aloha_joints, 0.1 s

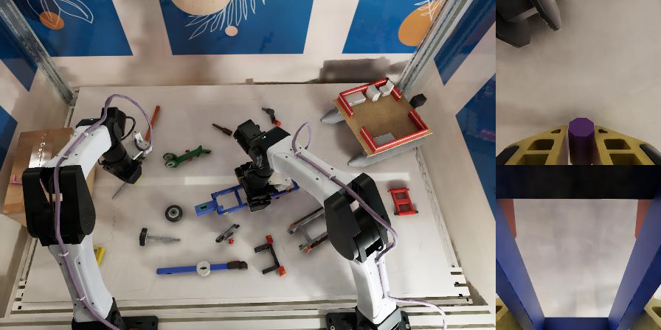R joints 34 125 101 -62 -15 106, 332 -19 57, -10 27 -96, -94 -33 1, 64. L joints 2 126 94 -58 0 34, 411 321 17, 0 0 -100, -51 -86 0, 13. Camera -37 -10 905, 48 -1 -88, -2 -100 0
[0.043, 2.191, 1.645, -1.020, 0.005, 0.594, 0.14, 0.600, 2.181, 1.769, -1.087, -0.270, 1.852, 0.69]

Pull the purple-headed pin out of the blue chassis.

[0.042, 2.192, 1.635, -1.010, 0.005, 0.589, 0.00, 0.600, 2.181, 1.769, -1.087, -0.270, 1.852, 0.25]
